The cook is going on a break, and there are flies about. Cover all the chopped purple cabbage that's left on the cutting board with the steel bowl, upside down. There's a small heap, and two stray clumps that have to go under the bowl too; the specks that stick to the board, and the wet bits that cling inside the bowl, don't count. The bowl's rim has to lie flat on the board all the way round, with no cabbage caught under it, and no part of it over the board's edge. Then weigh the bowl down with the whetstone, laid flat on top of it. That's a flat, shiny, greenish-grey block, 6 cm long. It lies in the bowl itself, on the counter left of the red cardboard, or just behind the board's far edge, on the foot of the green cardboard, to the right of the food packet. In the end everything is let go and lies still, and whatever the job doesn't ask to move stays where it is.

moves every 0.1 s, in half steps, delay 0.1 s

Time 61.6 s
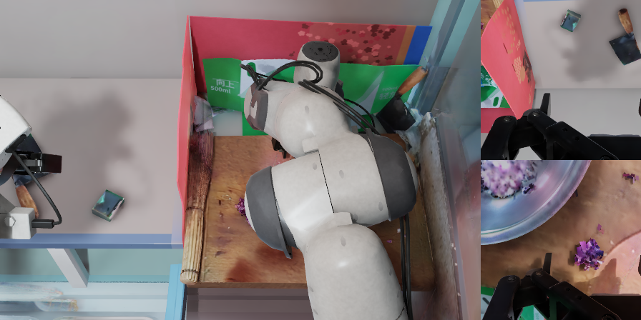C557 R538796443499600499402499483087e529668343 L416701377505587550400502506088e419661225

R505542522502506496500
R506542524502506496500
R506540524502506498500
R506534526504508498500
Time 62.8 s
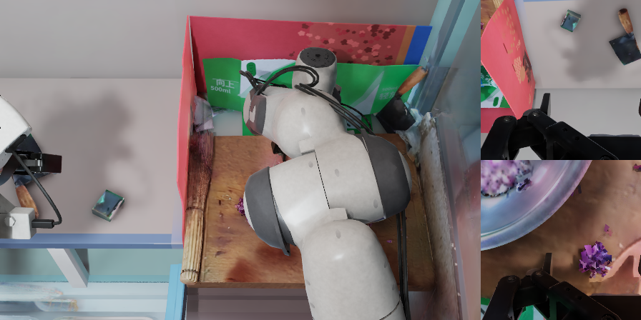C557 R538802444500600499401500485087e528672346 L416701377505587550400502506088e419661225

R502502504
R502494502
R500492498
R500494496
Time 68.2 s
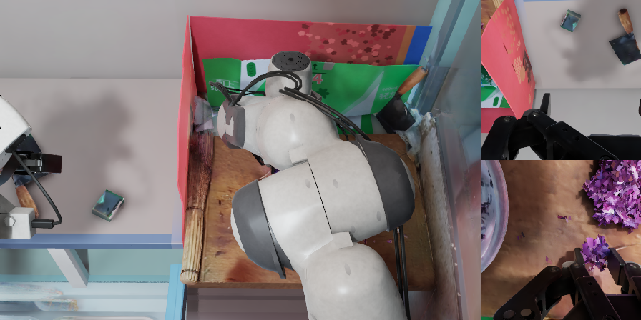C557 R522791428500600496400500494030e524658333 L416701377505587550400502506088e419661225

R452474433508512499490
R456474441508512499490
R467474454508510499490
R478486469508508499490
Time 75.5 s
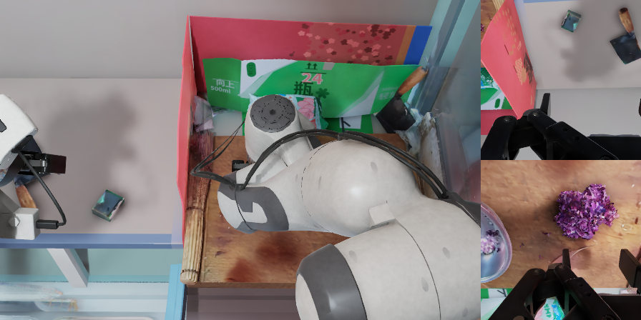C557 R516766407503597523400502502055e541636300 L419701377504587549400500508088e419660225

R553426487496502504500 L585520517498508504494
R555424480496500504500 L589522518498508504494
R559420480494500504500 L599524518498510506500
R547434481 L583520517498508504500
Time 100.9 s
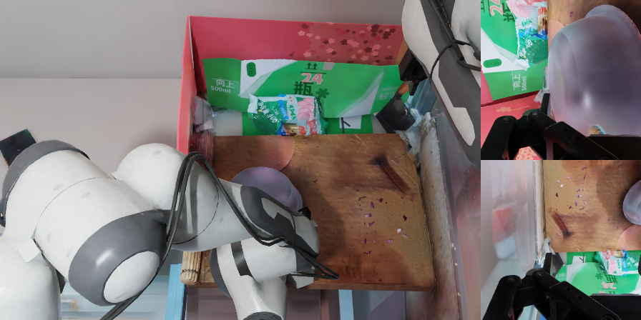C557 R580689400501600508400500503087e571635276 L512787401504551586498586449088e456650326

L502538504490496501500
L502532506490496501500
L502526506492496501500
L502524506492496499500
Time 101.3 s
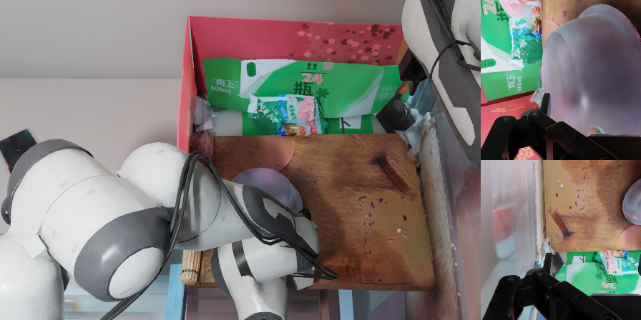C557 R580689400501600508400500503087e571635276 L512789401503552586497586448088e456651328

L502522506492498499500
L502522506492498499500
L502520506492498501500
L500514504
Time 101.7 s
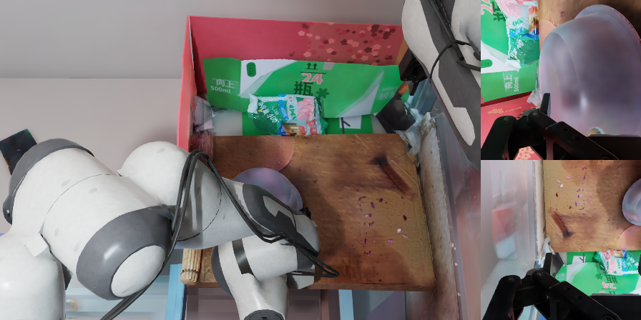C557 R580689400501600508400500503087e571635276 L512790401503553585498585447088e457652328

L500508502
hold
hold
L500496496
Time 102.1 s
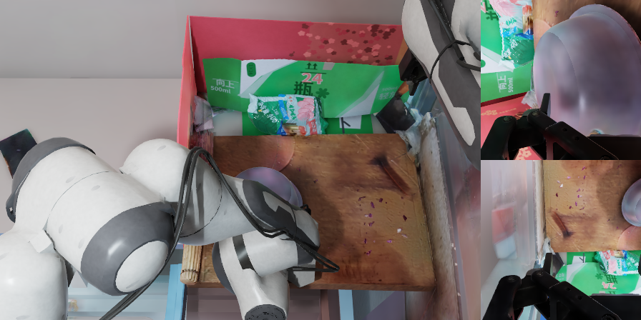C557 R580689400501600508400500503087e571635276 L512792402503555583498584445088e457653330

L500496496
L500496496
L500496498
L500496498
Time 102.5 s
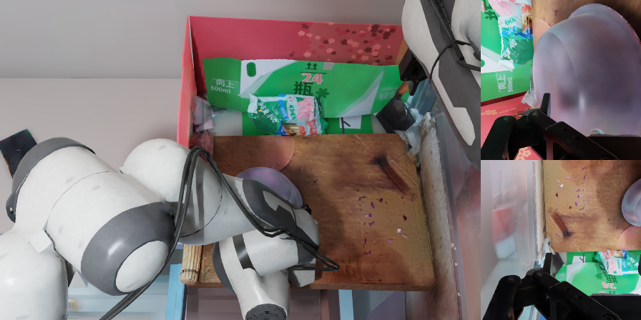C557 R580689400501600508400500503087e571635276 L512792402502555583498583445088e457653330

L500496498
L500496498
L500496498
L500496498
L500496498
L500496498
L500496498
L500496498
L500496498
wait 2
L498500496
L497500486
L499500478
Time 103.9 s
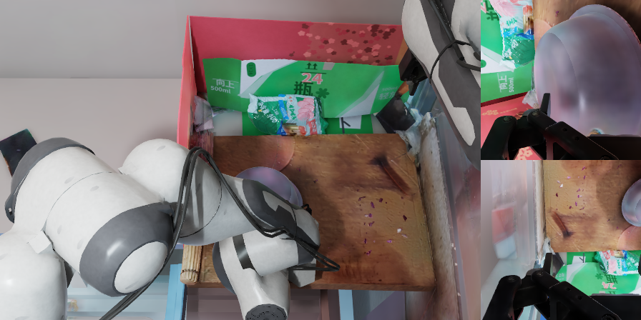C557 R580689400501600508400500503087e571635276 L512792402503555583498583445088e457652329

L498500470
L500498468
L498496468
L498492468
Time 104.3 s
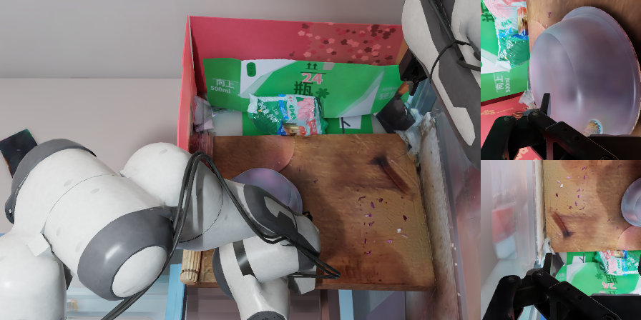C557 R580689400501600508400500503087e571635276 L512792397503556583497583444088e457652328

L496466472506496498500
L494440474506496498500
L494416476506496498500
L492400476506498498500
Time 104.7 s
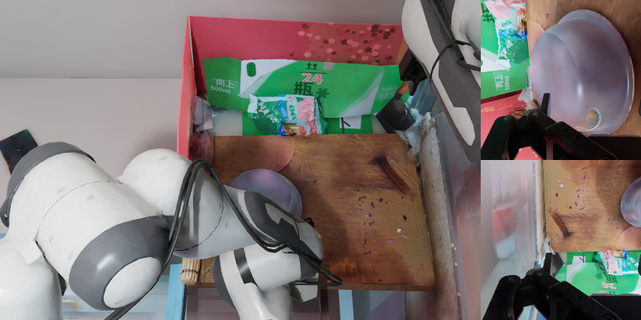C557 R580689400501600508400500503087e571635276 L513789393503557582498582443088e456649324

L493422482
L493450488
L492478495
L494500496
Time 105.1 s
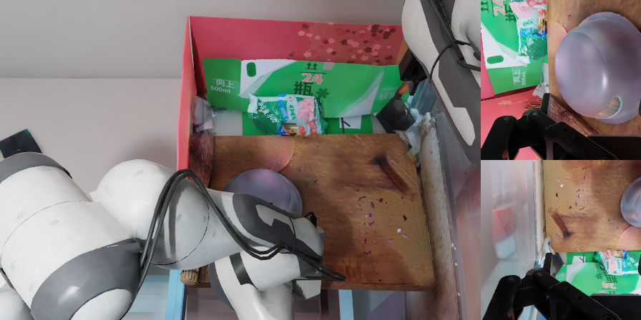C557 R580689400501600508400500503087e571635276 L512778391503554584499584446088e451643316

L496508498
L500508500
L502506500
L502506502
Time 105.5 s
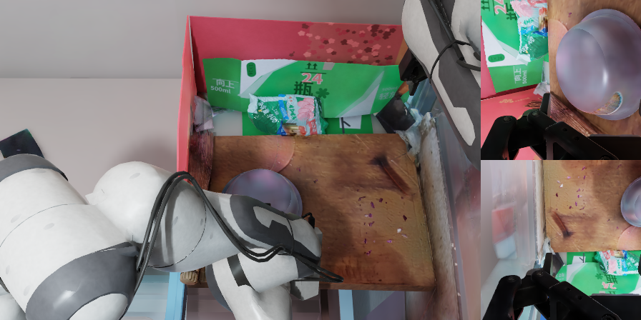C557 R580689400501600508400500503087e571635276 L512777390503554584498584446088e451642315

L502506502
L502506502
L502506502
L504504502
L504502504
L504500504
L504500504
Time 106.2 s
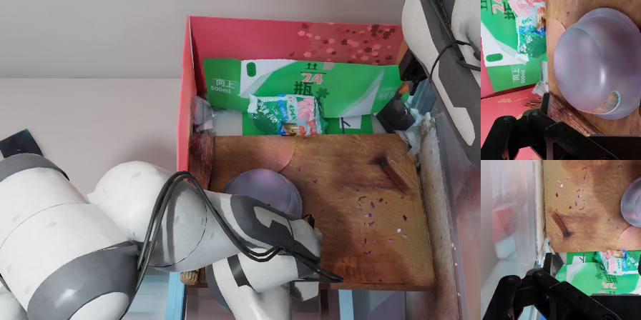C557 R580689400501600508400500503087e571635276 L511778390503555584498584445088e451642315

L502500504
hold
hold
hold
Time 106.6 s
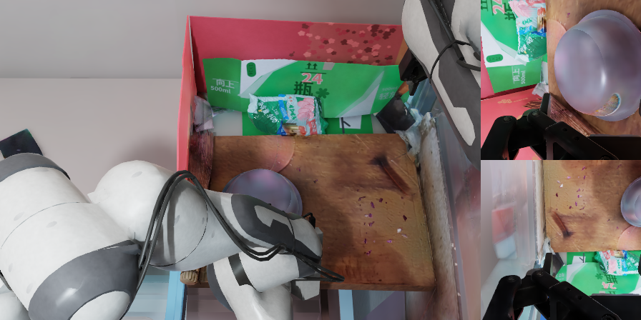C557 R580689400501600508400500503087e571635276 L512778390503555584499584445088e451642315

hold
L501476510499488490500
L503452522501476478500
L506430530500468468500
L508416534501464460500
L504410532501462456500
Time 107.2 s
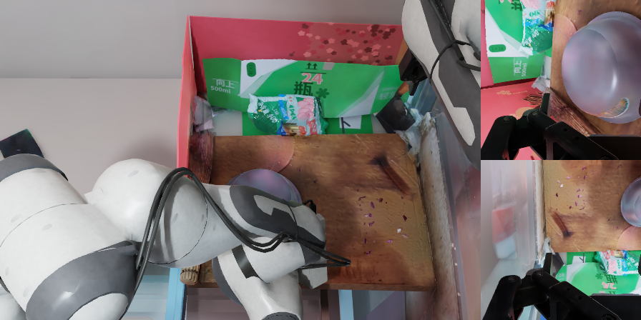C557 R580689400501600508400500503087e571635276 L513774393498555583511583445088e450642314

L502410530501462454500
L500412526501462454500
L500414526501462454500
L498418526501462454500
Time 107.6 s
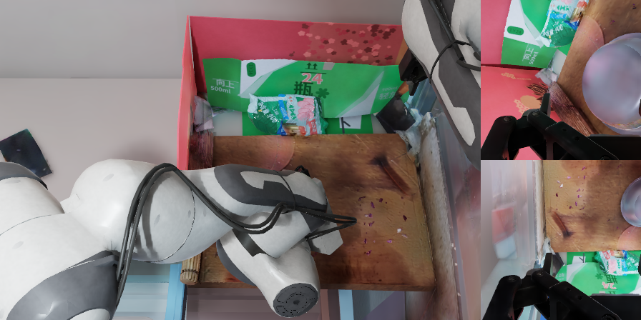C557 R580689400501600508400500503087e571635276 L515762398494556582537578450088e447639310

L498420526501462454500
L492422527499462454500
L486424529499460454500
L476426530501460454500
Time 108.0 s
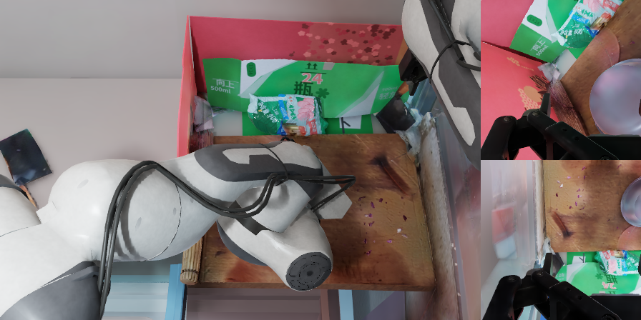C557 R580689400501600508400500503087e571635276 L516751403491559581562567458088e443637306

L468428530501460456500
L458434527501460456496
L450440525499458458500
L439448524499458458500
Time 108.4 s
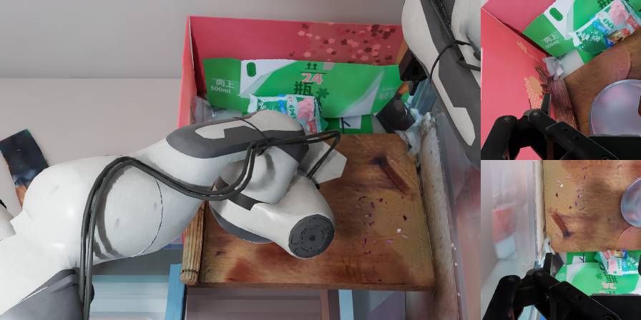C557 R580689400501600508400500503087e571635276 L513741408488561578581552472085e440635302

L435452522499456460500
L429460521499456460500
L427466517499456460500
L423472513500456462500
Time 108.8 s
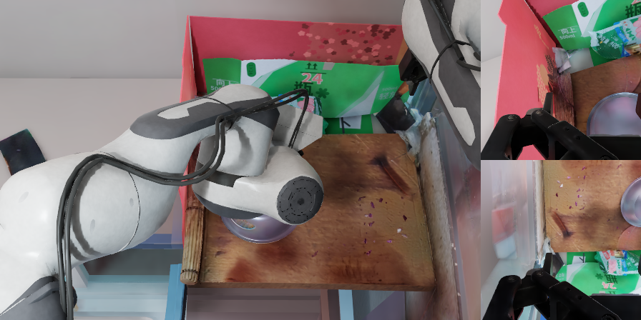C557 R580689400501600508400500503087e571635276 L505734413484566574593534490083e437634298

L420478509498454462500
L418484505498454462500
L416488501498454462500
L414492499498454464500
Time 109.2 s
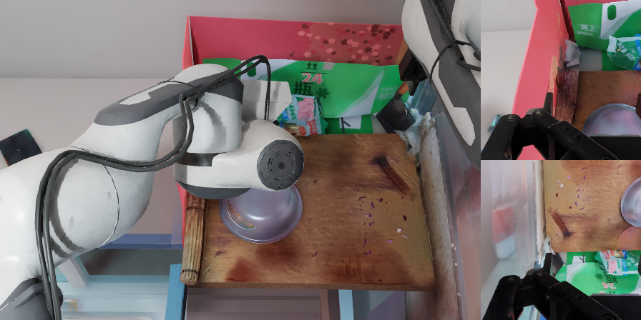C557 R580689400501600508400500503087e571635276 L495730417481570569598516510083e434633296

L414496496498454464500
L414498496498454464500
L415500493500454464500
L415502493500454464500
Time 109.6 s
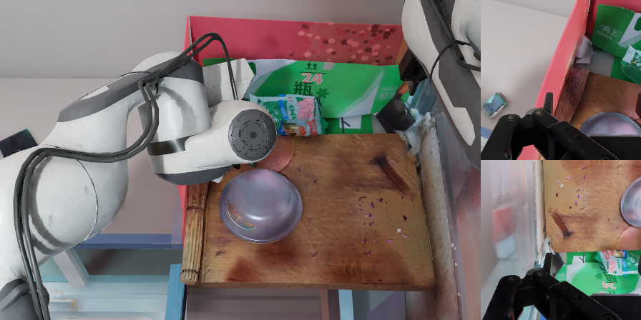C557 R580689400501600508400500503087e571635276 L485729419480575563595500531083e431633294

L417504491500452464495
L417506489498452466495
L419506489498452466500
L421508489498452466500
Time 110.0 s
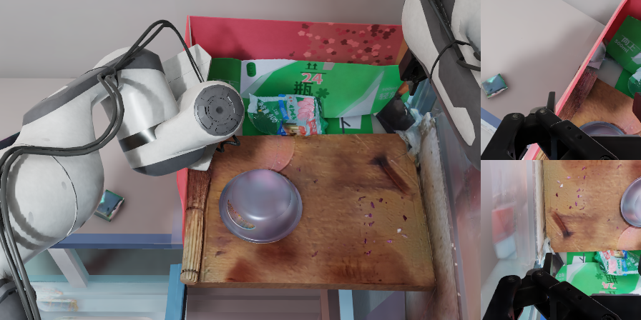C557 R580689400501600508400500503087e571635276 L474728421480580557584485552078e429633292

L421510489500452466500
L421512489500452466500
L423516487500452466500
L423518487500452466500
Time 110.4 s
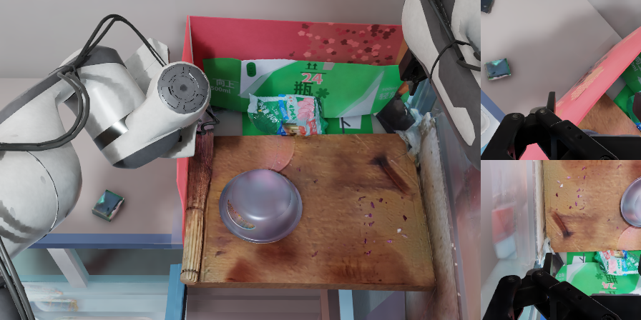C557 R580689400501600508400500503087e571635276 L463729423481584552567472569078e427632291

L425518485500450466500
L427522485498450468500
L429524485498450468500
L431526482498450468500
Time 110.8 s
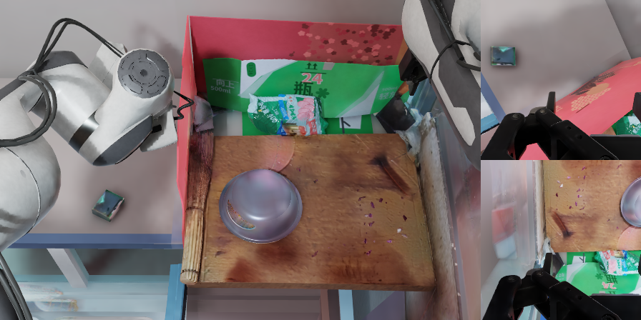C557 R580689400501600508400500503087e571635276 L452730424484587547544464582078e425632290

L431530482498450468500
L433534482498450468500
L435538480496450468500
L439546480496448468500
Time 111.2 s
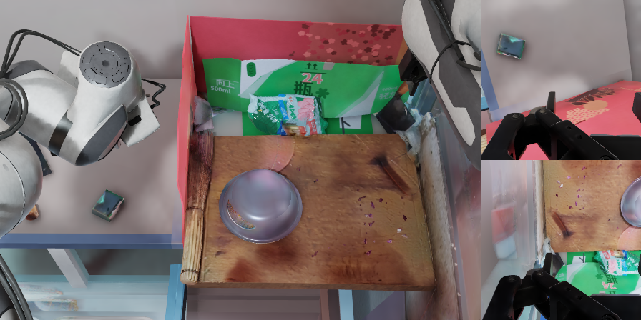C557 R580689400501600508400500503087e571635276 L442733424488590543518460590078e424632291

L443552480494448470500
L447560479494448470500
L451566479492448470500
L457572479490448471500
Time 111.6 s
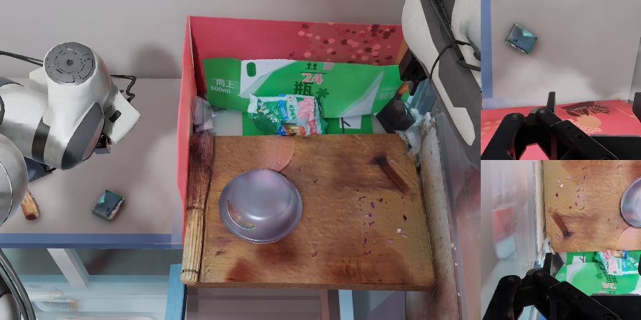C557 R580689400501600508400500503087e571635276 L433738423492592538490461592078e423632292

L460578476490448471500
L468584474488448473500
L474588472486448473500
L482592469486448473500
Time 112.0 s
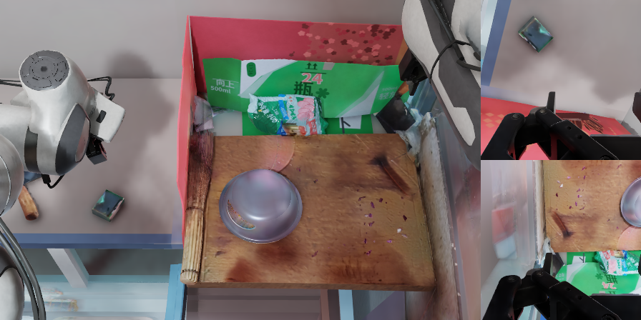C557 R580689400501600508400500503087e571635276 L427748422497595533463469588078e422633297

L486592467486448473500
L486594467484446475500
L488594465484446477500
L488588467485448479500
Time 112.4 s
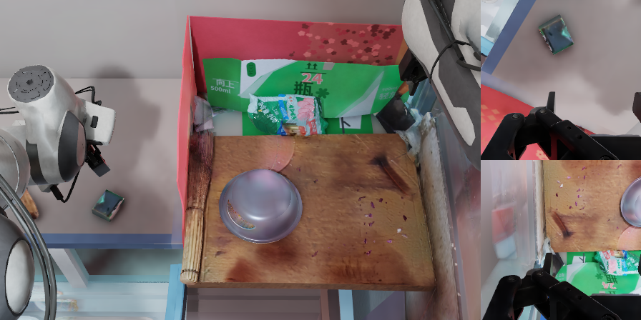C557 R580689400501600508400500503087e571635276 L424759419503596526440481578078e423634304

L490580471487454481500
L492568472487460485500
L495548478491472491500
L497540480492476493500
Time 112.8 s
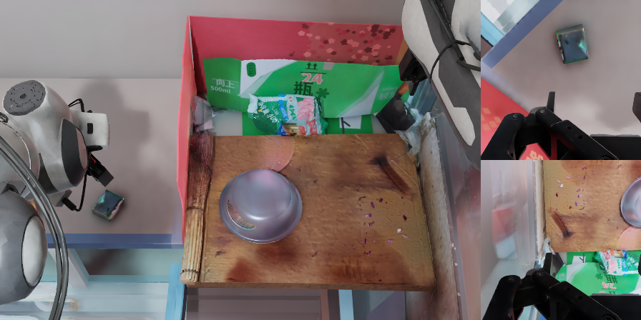C557 R580689400501600508400500503087e571635276 L423770416507597522424491565078e424636310

L497534482494478492500
L497532482494478492500
L497530482494480494500
L499530482494480494500
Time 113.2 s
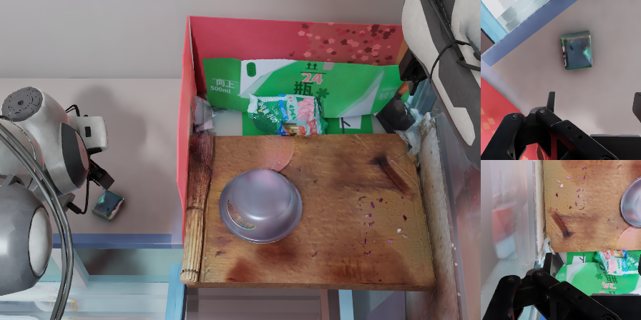C557 R580689400501600508400500503087e571635276 L422774415509597521419495558078e425637313

L501530484494480494500
L501530484494482494500
L501526486494484496500
L503520488494488496500
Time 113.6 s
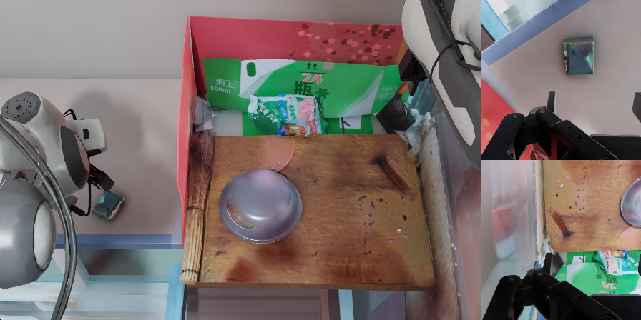C557 R580689400501600508400500503087e571635276 L421777414510598520415498553078e425637315

L505514490496490498500
L505508492496492498500
L505508492496492498500
L505508492496494498500
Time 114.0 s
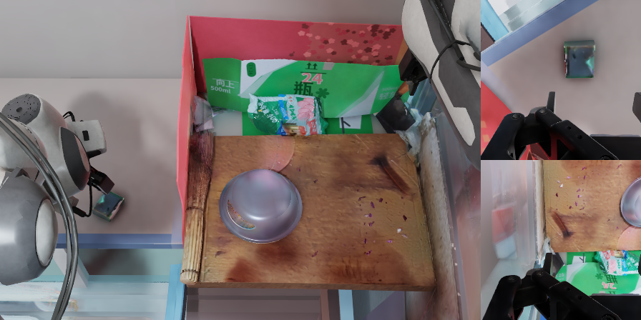C557 R580689400501600508400500503087e571635276 L421778414509598519414498551078e425638316

L505506492
L505506492
L504504494
L502502494
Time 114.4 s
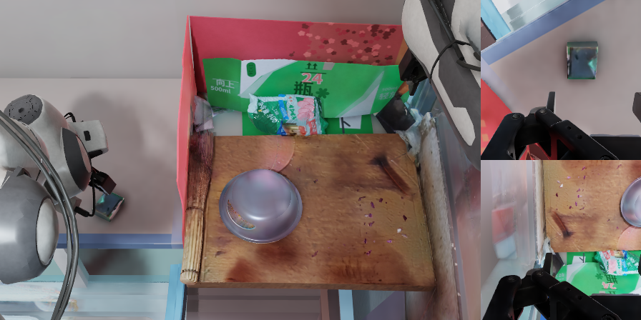C557 R580689400501600508400500503087e571635276 L421779413510598518413499549078e426638316

L500500496
L500498496
L500498496
L500498496
L500498496
L500498496
L500498496
hold
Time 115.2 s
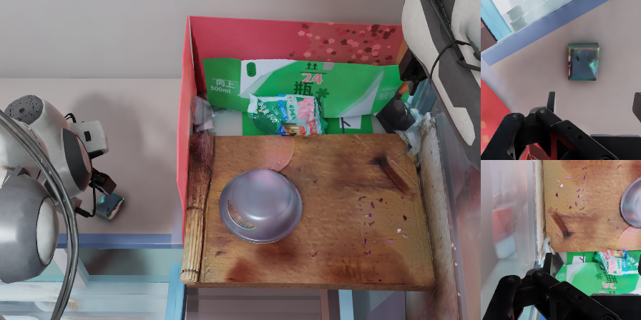C557 R580689400501600508400500503087e571635276 L421779413510598518413500549078e426638317

hold
hold
hold
hold
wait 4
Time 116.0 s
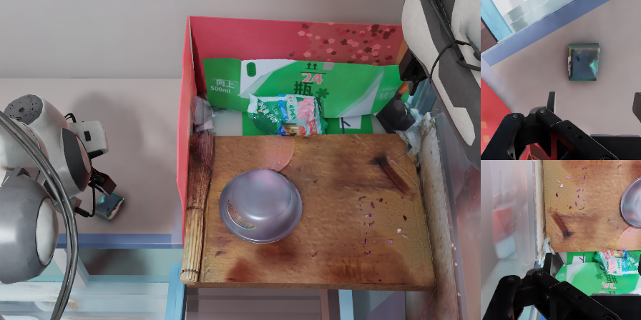C557 R580689400501600508400500503087e571635276 L421779413510598518413500549078e425638317

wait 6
L503528508490500505500
L505558514481500511500
L505566520479500511500
L506586532479500513500
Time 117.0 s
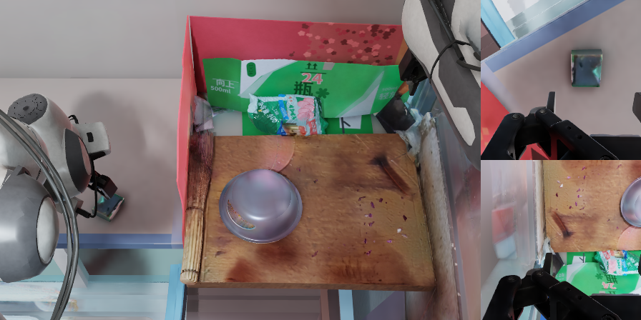C557 R580689400501600508400500503087e571635276 L422781411508599513413500549078e426639318

L508600538477500514500
L506586536483500513500
L504586534487500511500
L502580530492500506500
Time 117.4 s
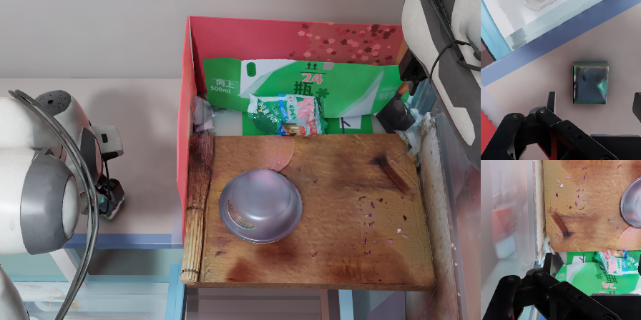C557 R580689400501600508400500503087e571635276 L423791412503600503413501549078e429644328

L502574526494500504500
L502558524
L504552526
L506546526
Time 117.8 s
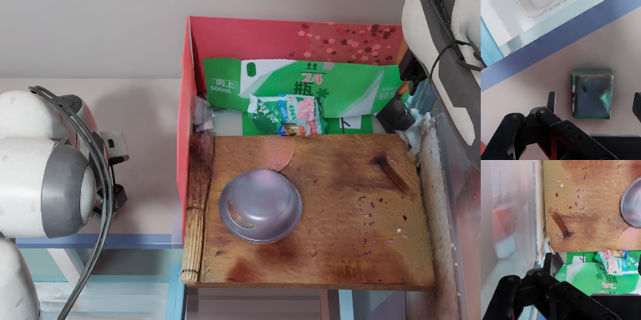C557 R580689400501600508400500503087e571635276 L422799413500600499413501549078e431649335

L508544524
L510542523
L510542523
L510540523
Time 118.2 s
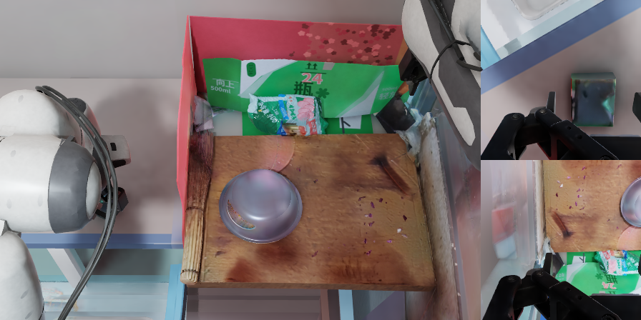C557 R580689400501600508400500503087e571635276 L422803413499600498413500550078e431651338

L508540524
L508538524
L508534524
L508528524
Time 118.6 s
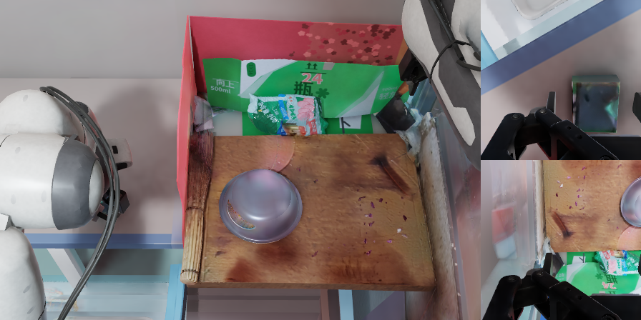C557 R580689400501600508400500503087e571635276 L422806413499600498413500549078e432652340

L508522524
L507520522
L507518522
L505518518
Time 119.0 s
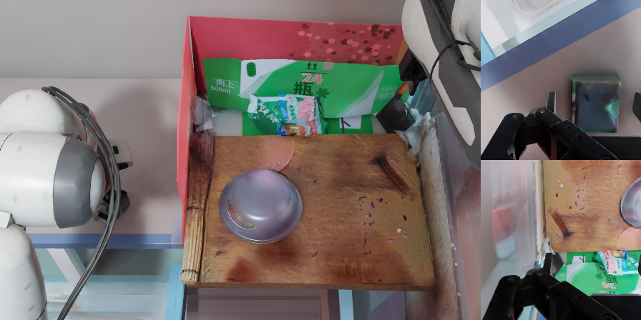C557 R580689400501600508400500503087e571635276 L422807414499600498412500548078e432654341

L503514512
L501510508
L498502504
hold
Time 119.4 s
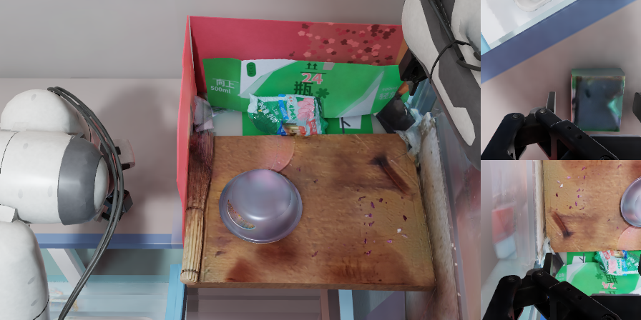C557 R580689400501600508400500503087e571635276 L423810416500600500413500549078e432655343

L500494498
L500494496
L502496496
L502496496
L502496496
L502496496
L502496496
L502496496
L502496496
L502496496
L500496494
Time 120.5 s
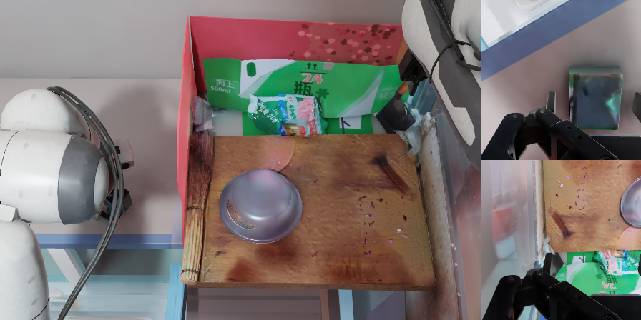C557 R580689400501600508400500503087e571635276 L423809417500600500413500549078e432656343

L500498494
L500498494
L500500496
hold
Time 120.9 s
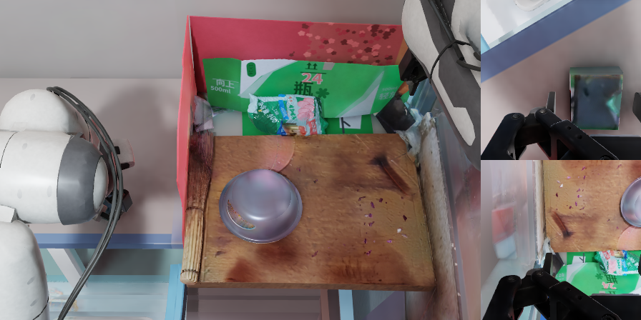C557 R580689400501600508400500503087e571635276 L423809416500600500413500549078e432655343

hold
hold
hold
L500500500500500500460
L500500500500500500460
